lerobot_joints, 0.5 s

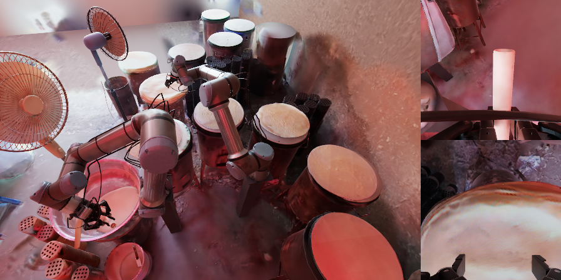R joints 108 -44 62 -137 -84 -10, 801 124 917, 43 24 -87, -50 87 0, 87. L joints 178 -106 130 -84 -80 37, -175 509 895, -20 -48 -85, -76 62 -17, 23. Camera -548 115 1823, 62 -14 -77, -22 -98 0
{"right_j1.pos": 108.2, "right_j2.pos": -44.1, "right_j3.pos": 61.6, "right_j4.pos": -136.6, "right_j5.pos": -84.3, "right_j6.pos": -10.0, "right_grip.pos": 99, "left_j1.pos": 178.3, "left_j2.pos": -105.5, "left_j3.pos": 129.7, "left_j4.pos": -84.1, "left_j5.pos": -79.6, "left_j6.pos": 37.4, "left_grip.pos": 26}

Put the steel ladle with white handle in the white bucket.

{"right_j1.pos": 108.2, "right_j2.pos": -44.1, "right_j3.pos": 61.6, "right_j4.pos": -136.6, "right_j5.pos": -84.3, "right_j6.pos": -10.0, "right_grip.pos": 100, "left_j1.pos": 203.6, "left_j2.pos": -87.8, "left_j3.pos": 119.4, "left_j4.pos": -88.6, "left_j5.pos": -96.5, "left_j6.pos": -0.9, "left_grip.pos": 0}
